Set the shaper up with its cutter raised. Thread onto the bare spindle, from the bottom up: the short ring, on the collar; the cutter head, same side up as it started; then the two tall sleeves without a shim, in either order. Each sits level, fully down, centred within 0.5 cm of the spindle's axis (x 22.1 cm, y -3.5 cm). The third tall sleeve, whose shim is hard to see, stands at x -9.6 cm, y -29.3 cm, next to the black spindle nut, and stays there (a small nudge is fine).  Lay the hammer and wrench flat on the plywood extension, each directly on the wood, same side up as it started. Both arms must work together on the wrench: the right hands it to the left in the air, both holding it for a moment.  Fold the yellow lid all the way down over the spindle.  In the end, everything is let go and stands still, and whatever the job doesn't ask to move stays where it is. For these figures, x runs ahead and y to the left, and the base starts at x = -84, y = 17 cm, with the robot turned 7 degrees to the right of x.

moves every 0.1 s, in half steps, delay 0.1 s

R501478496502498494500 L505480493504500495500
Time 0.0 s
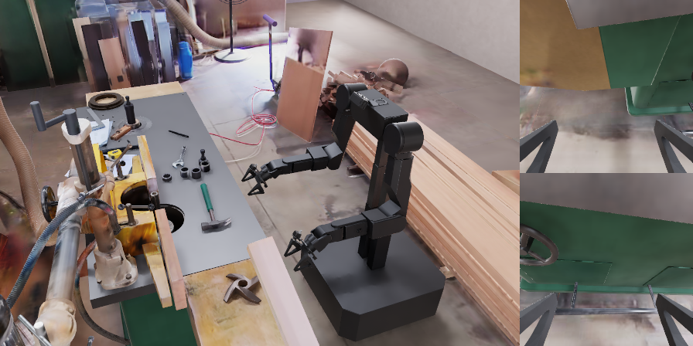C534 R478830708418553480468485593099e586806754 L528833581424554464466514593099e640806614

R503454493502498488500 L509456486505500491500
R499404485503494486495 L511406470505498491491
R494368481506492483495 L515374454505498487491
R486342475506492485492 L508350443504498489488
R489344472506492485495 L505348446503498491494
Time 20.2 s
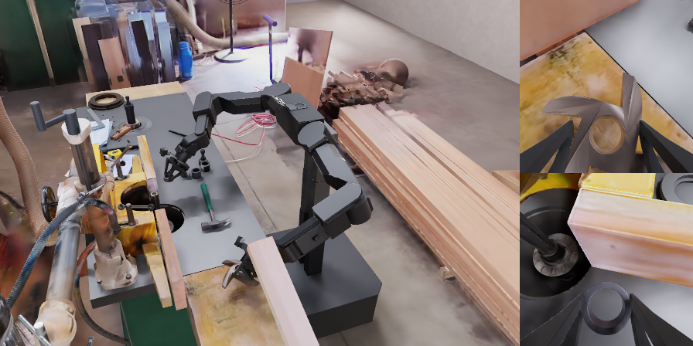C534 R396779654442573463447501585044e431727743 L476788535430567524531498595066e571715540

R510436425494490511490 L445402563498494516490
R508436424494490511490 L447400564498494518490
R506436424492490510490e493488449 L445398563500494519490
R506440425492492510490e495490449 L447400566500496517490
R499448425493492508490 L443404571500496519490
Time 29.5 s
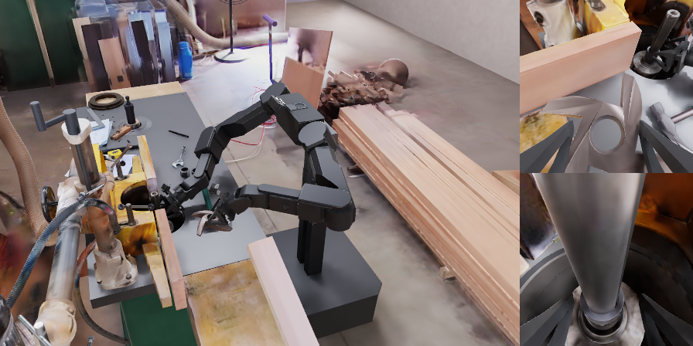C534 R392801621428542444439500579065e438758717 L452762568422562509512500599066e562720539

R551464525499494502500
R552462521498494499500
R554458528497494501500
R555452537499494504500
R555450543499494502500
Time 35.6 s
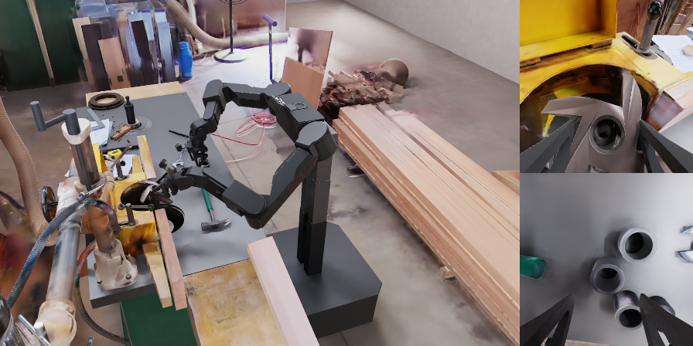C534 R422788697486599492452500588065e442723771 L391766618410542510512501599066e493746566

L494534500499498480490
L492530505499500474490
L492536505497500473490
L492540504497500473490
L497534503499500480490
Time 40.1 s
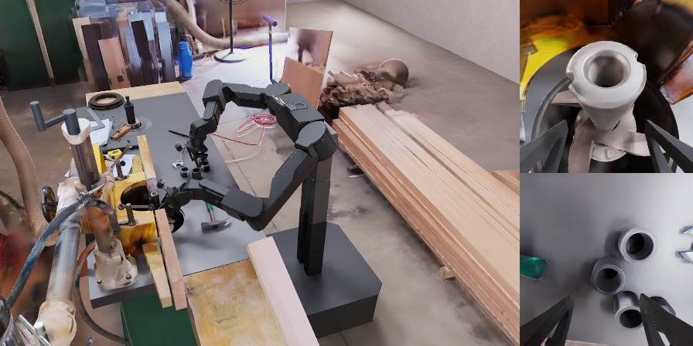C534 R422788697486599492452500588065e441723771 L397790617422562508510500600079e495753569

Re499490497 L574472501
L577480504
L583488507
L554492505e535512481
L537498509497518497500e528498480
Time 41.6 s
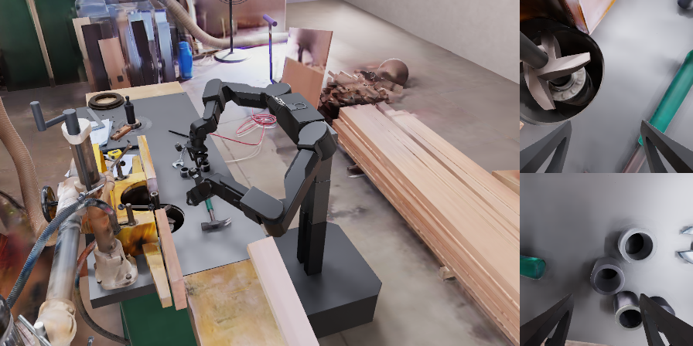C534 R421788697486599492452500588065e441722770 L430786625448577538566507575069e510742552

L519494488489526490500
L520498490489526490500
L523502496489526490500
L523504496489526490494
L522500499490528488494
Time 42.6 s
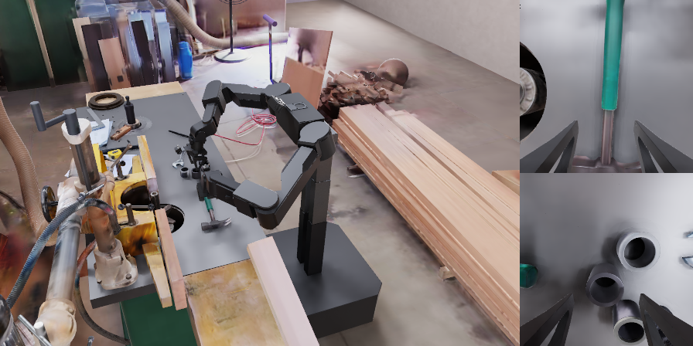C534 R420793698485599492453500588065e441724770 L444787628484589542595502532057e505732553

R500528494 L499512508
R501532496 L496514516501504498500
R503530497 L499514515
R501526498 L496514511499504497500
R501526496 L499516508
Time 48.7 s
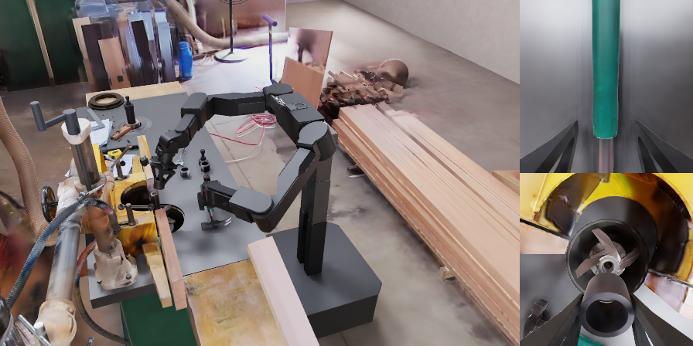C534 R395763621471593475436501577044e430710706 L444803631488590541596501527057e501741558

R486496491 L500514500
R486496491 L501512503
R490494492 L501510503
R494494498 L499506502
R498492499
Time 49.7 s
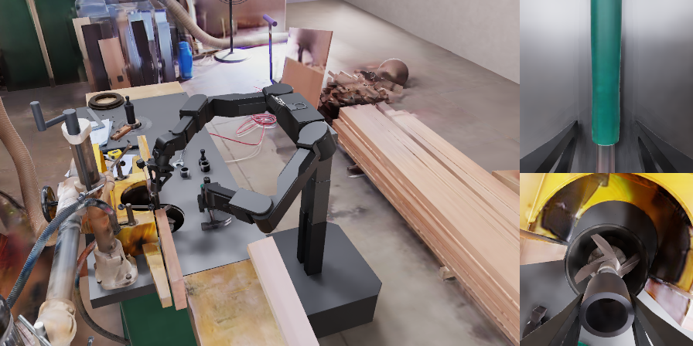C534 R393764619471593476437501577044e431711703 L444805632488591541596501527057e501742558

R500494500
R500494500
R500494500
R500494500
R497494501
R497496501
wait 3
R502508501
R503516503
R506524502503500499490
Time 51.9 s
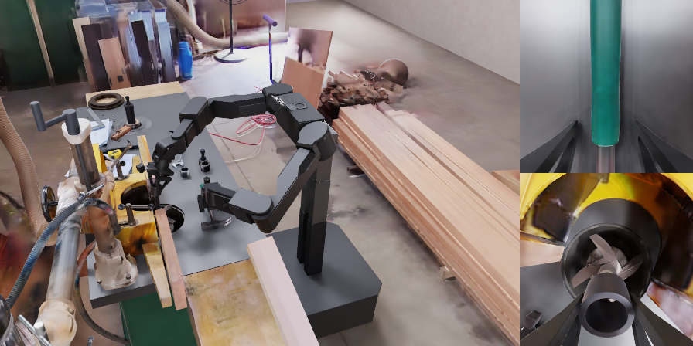C534 R392769619472593476436500577045e431713701 L444806632488591541596501526057e501742559

R496528499517502483500
R495528496518502481500
R493530495517502483500
R493528495510504489500
R496530499506504494500
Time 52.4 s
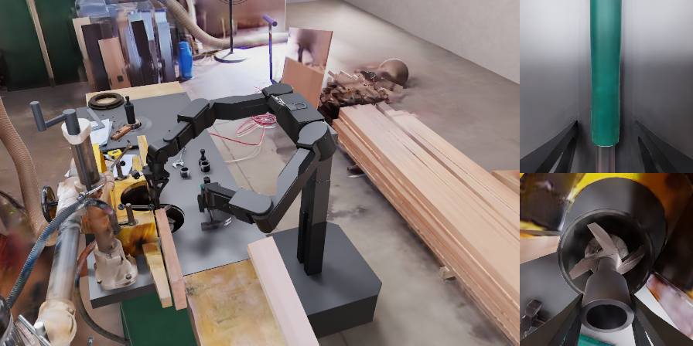C534 R391771618484598488435499576045e433712693 L444806632488591541596501526057e501742559

R499530502505502493500
R499526502502502494500
R501522503e503504491
R501518503e503500492
R501514504
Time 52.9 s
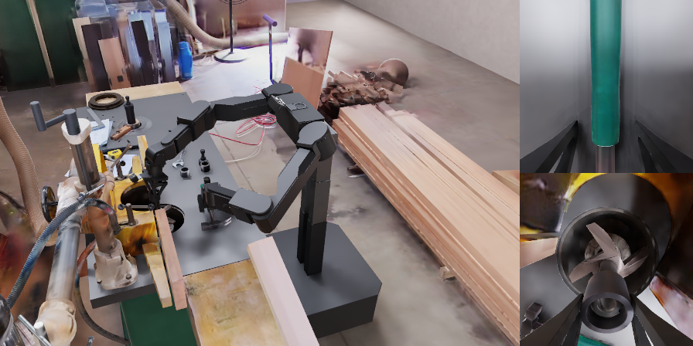C534 R390775618487599489436501577045e435712690 L444806632488591541596501526057e501742559

R504508501
R504508501
R502506501
R502508501
R502508501
R502506501
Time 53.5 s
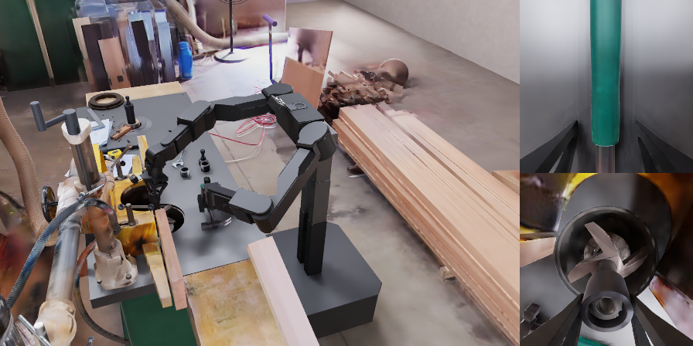C534 R390775618487599489436500577045e435712689 L444806632488591541596501526057e501742559

R502506501
R502504501 L500500500500500500460
R502504501 L500500500500500500460
L500500500500500500460
L502500501500500500473
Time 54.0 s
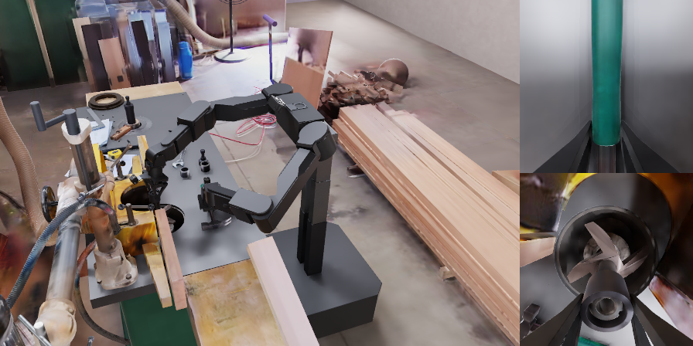C534 R390775618487599489436500577045e435712689 L444806632488591541596501527028e501742559

L502500501500500500473
L502500501500500500473
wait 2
R500506500496500505500
R501512498491500512500
R503518499482498521500 L502476501
R504522501477496528500 L500452500
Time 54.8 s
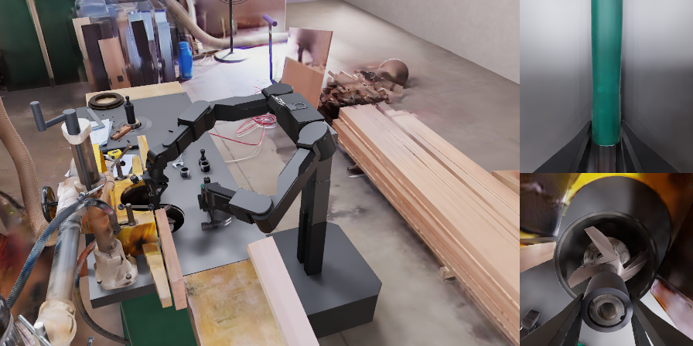C534 R390776617481597486438499578045e434714691 L444806631488591540596500527028e501742558

R506520502479494524500 L504430484502496501490
R506514500480496520500 L498410470502494507490
R504508499481498519500 L494404453500490511490
R504508499481498517500 L497428437500484511490
R503506499483498517500 L505452432503482510490
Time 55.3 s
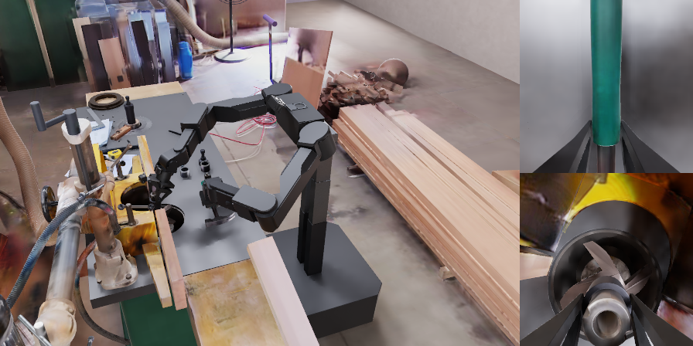C534 R390782617462587470437499578045e431721701 L448797626490592539595497532028e505737554

R503506499482498519500 L513466424502480507490
R503502499487498512500 L507470445502484507490
R502500501487498512500 L509472450502486505490e554496475
R501500498483498517500 L511470445504486506490e560496475
R504510499481498517500 L514472426504480508490
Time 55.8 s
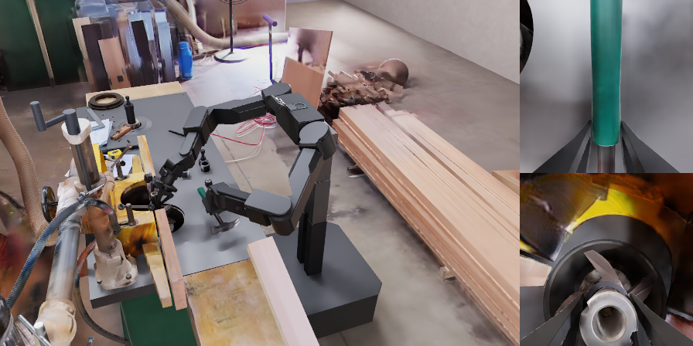C534 R389785616449576459437499577045e430728706 L452795611484591537589498545028e519734547

R504506501488500510500 L506472436502482507490
R503504499490500509500 L508472441500484506490
R501512498488498510500 L508470441502484507490
R502522501488498509500e507548517 L515470424502480507490
R502524505494500504500 L508472437500484506490
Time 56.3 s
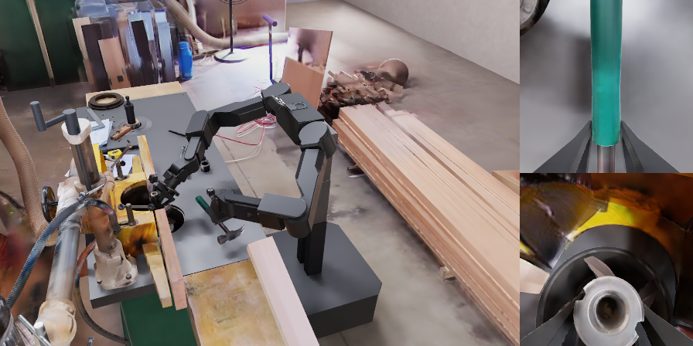C534 R389787616441566452436499577045e431735709 L456795596478592534582498557028e530732542

R504528508 L506474441500484506490
R504526508 L504474434502480507490
R504530508 L512474413500476506490
R504532508 L506474428500480506490
R504530508501502496522 L503474431500480506490
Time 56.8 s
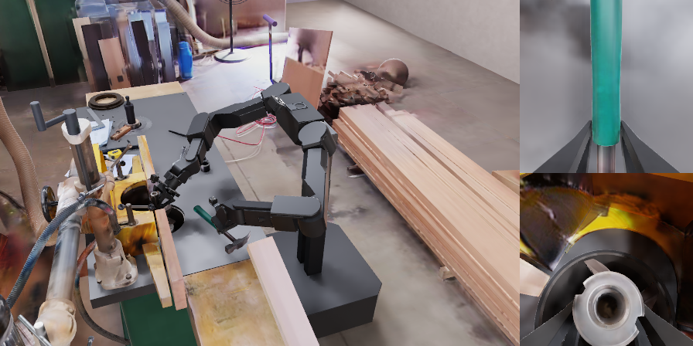C534 R389787616440564451436500577045e431738711 L461795584474592531575499566028e540729540

R502528511501502496522 L504472429502480507490
R497516508500502500514 L513472411500476506490
R494502504 L507474422498478506490e546490495
R494500504 L505474427498480506490e541492498
R494500504 L504474429502480507490
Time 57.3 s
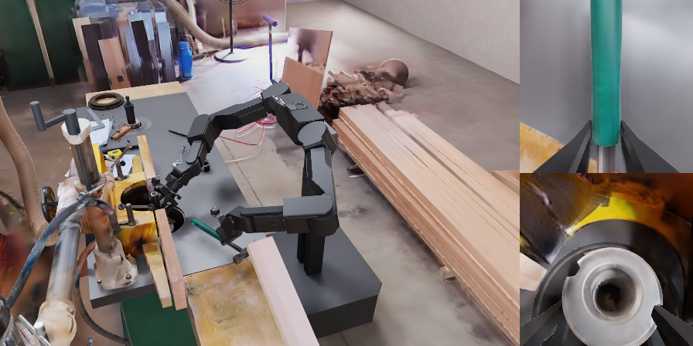C534 R390791617442565452436500577065e432740711 L465795570470592527565499576028e550726539

R495500502 L511472410500476506490
R497502503 L506470417497478508490
R509498512 L507472422498478506490
R520494520 L508474424500478506490
R532488524 L512474413499474508490
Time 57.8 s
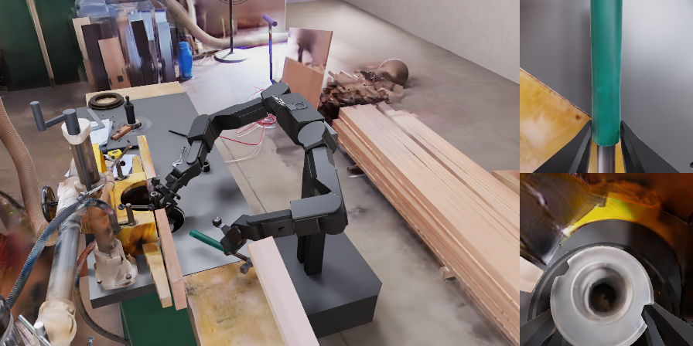C534 R390791618440565453438500578065e432740711 L468795557467591524556498583028e555724538

R530490511 L512474419496478505490
R546488514498494499500 L513474422498480506490
R559484530 L509476422499478508490
R571482540499494497500 L517480406498474506490
R554488526501492498500 L516476421498480506490
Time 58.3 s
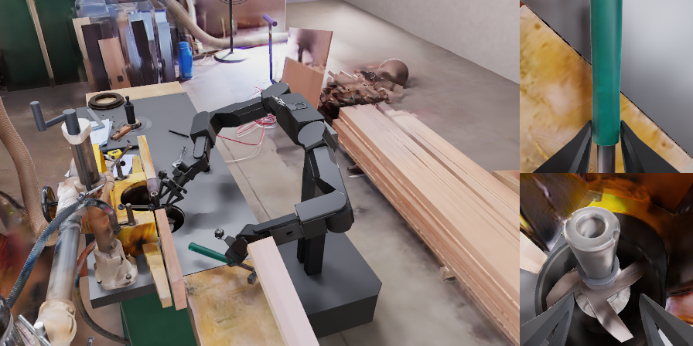C534 R397788626439565454439500579065e431740719 L473797543464591519544498590028e559723538

R552488527500492500500 L514478420497480508490
R548488545e502508547 L514482420497478508490
R551486559e504508561 L520488407496472505490
R538496541 L518482421496478505490
R529488538499496496500 L510486448498486506490
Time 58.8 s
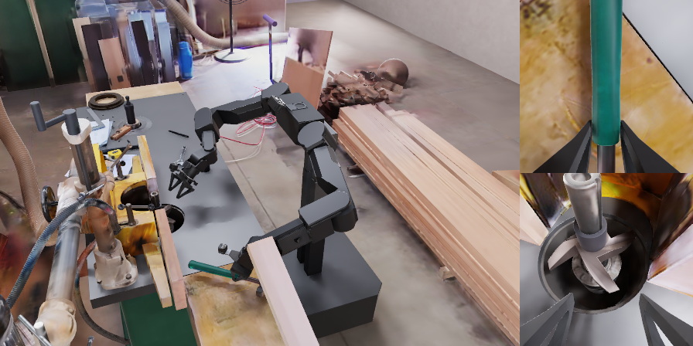C534 R405787637440566454439499579065e431740730 L477800529462592513531499595028e562722539

R520486550499498496500 L501494468500492506490
R514486573501500496500 L502504475499494504490
R506490553 L497498478499494504490
R513488545499500496500 L495496485e504510501
R521490548499498496500 L486494491498498506490e502512501
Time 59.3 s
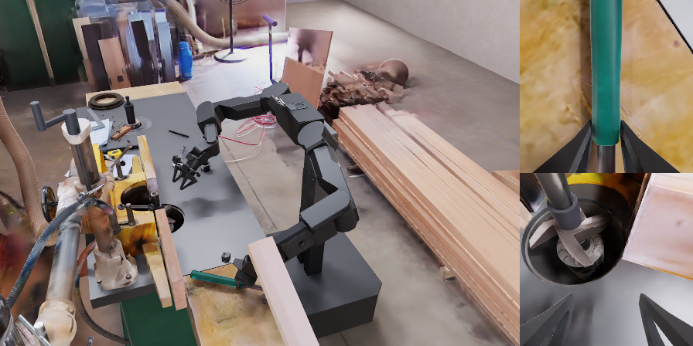C534 R408786651442569456439499580065e433738744 L480803524462592511526499597028e562723539

R515488571499500496500 L484496492497498508490
R506492553 L483486488497498508490
R513494547499498496500 L485484488500498506490
R518494549500496494500 L484488490500498506490
R514492573502502494500e530496575 L484492490500498506490
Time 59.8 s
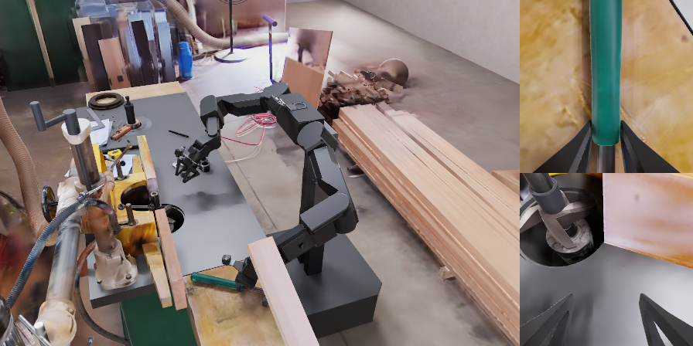C534 R409785665444571458440500580065e436736756 L480805524461591511526499597028e562724539

R506492553e523502553 L486492491498498506490
R515492541499500497500 L488492493
R517490548499496496500 L489494496
R512490572500500494500 L488496498
R505494557 L491496497
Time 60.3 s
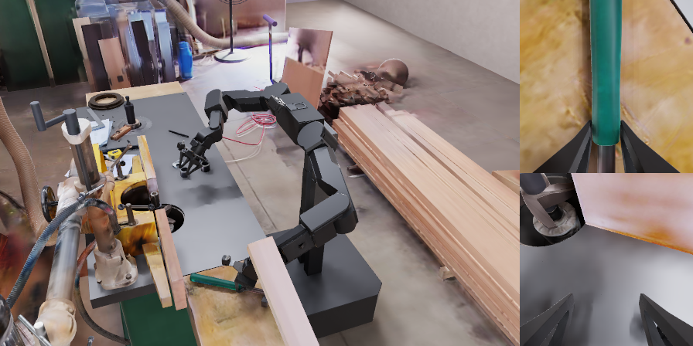C534 R410785679445573460441499581065e442734769 L480805523460591511526500597028e562725539

R512492545501500496500 L491496497
R519492541 L491496497
R512490560501502496500 L491496497
R506494560501506496500 L492496497
R509500529e525500530 L492496497
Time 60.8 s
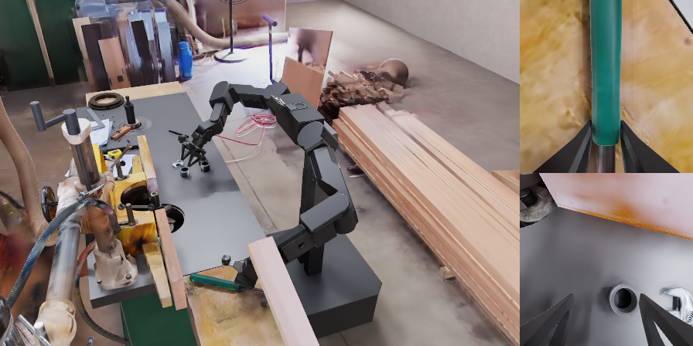C534 R409785696446576465444498583065e450730782 L479805523460591511526500597028e562725539

R507510515 L492496497
R503512514 L494496498
R498506516501500498500 L494496498
R494504517 L496496499
R492506516 L496498499
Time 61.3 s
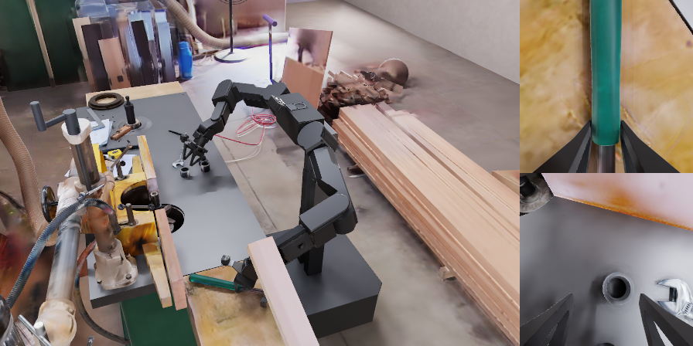C534 R411787699448577463442500581065e454729786 L479805523459591510526500597028e562725539

R496508518 L498496499
R496508516
R496508516501504498500
R497504509
hold
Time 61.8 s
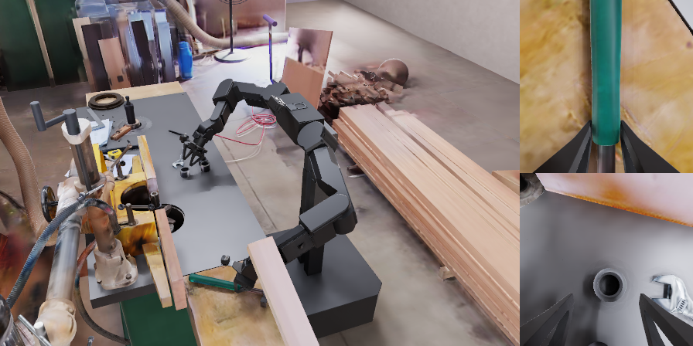C534 R410789701448577463442500582065e455729787 L479805523459591510526500597028e561725539

hold
hold
hold
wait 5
L500498500500500500525
L500496500500500500525
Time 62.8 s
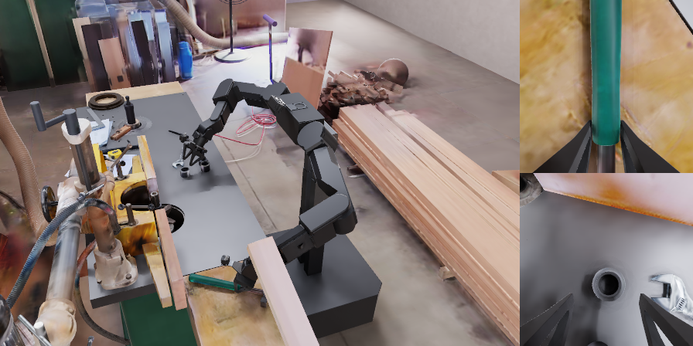C534 R410789701448577464443500582065e455729788 L479805523459591510525500597029e561725539

L500492500502500501522
L504496501501500498506
L507478498
L511460498
R491522497 L518440509
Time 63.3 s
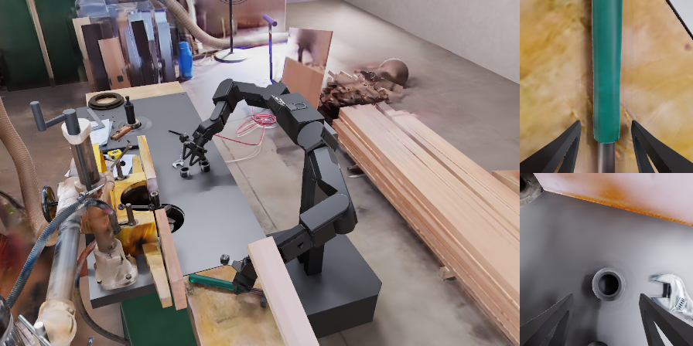C534 R410789701448577464443500582065e455729787 L479803523460591510525500597051e562724539

R485540495 L524438517
R486552493 L520446526
R497534486 L510468520
R501530485 L506478524
R502530490 L510482525
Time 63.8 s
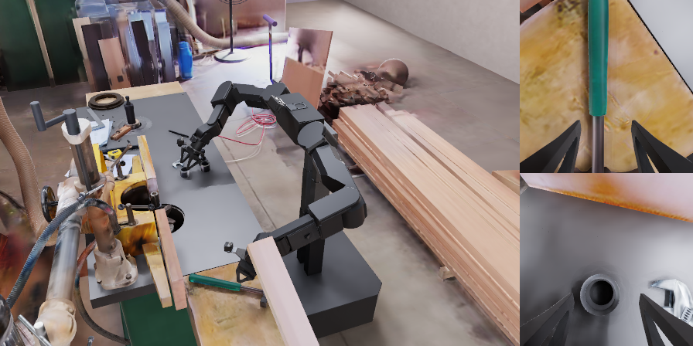C534 R406795702447577465445500583065e454732786 L482792525459591510525501597051e569718540

R504534489 L514478526
R505530487 L511482521
R505524487 L510484520
R505522487 L508486518
R507524488 L509486516
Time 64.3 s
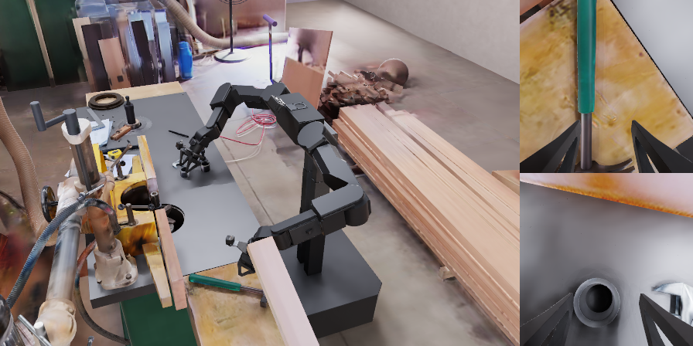C534 R405799701447577465445500584065e453734784 L483788531459591510525501597051e572716540

R505522487 L508486513
R507522488 L510486514
R507518488 L507490511
R509514488 L507494505
R509510488 L505496504
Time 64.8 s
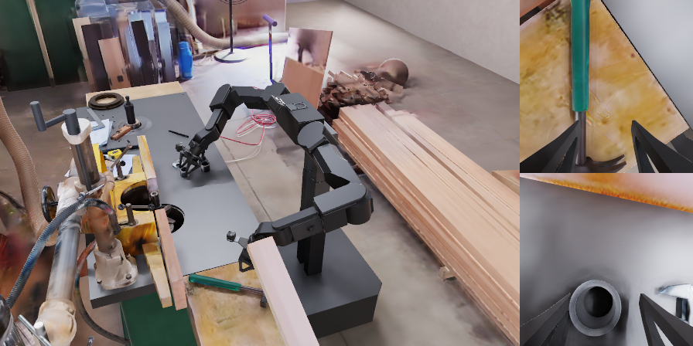C534 R404801701447577465445500584065e453735784 L484787532459591510525501597051e574715541

R509510488 L506496502
R509510488 L506496502
R507508492 L506496502
R503504497 L506500502
L504502501
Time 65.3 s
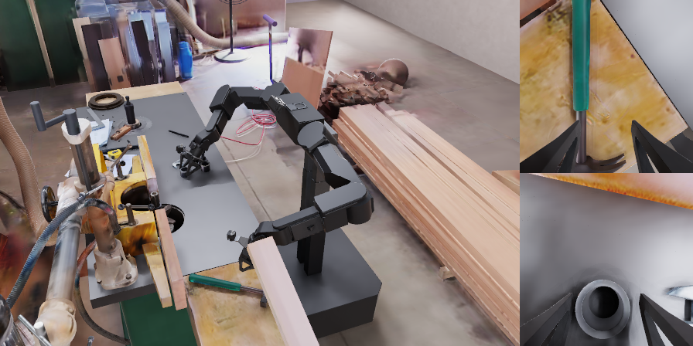C534 R405802700448577464444500583065e452736783 L484786532459591510525501597051e574714541

hold
hold
L502504501
L502504501
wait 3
R501500498500500500460
